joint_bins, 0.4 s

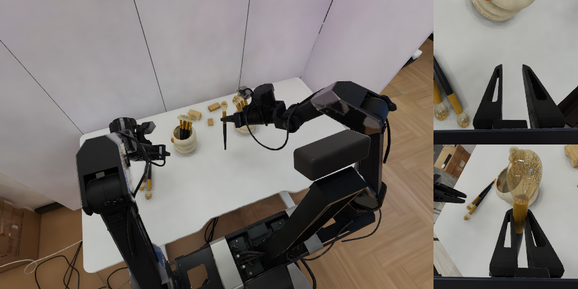R joints 32 121 -59 -33 17 27, 415 -22 210, 58 69 -44, 47 -72 -51, 13. L joints -3 122 -73 22 -32 17, 395 221 139, 24 -53 -81, -49 -79 37, 25. Camera -44 193 802, 51 -21 -83, -37 -93 0

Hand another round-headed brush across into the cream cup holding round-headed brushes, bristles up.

109 115 135 132 122 83 0 133 139 120 120 154 131 67
